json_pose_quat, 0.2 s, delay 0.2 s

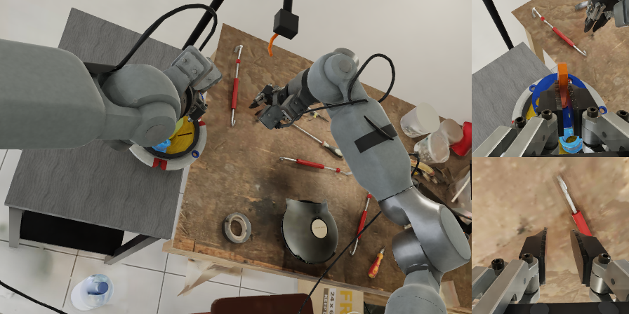R 633 -179 75, 24 7 -97, 39 90 17, 24. L 509 35 251, 57 -41 -71, -59 -81 0, 6. Camera 82 235 926, 40 -37 -84, 11 -89 44
{"right": {"position": [0.633, -0.179, 0.075], "rotation": [0.110, 0.210, 0.970, 0.062], "gripper": 0.024}, "left": {"position": [0.509, 0.035, 0.251], "rotation": [0.117, 0.880, -0.286, 0.360], "gripper": 0.006}}

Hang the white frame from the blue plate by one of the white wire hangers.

{"right": {"position": [0.658, -0.161, 0.069], "rotation": [0.148, 0.092, 0.984, -0.033]}, "left": {"position": [0.510, 0.035, 0.253], "rotation": [0.118, 0.880, -0.285, 0.362], "gripper": 0.000}}
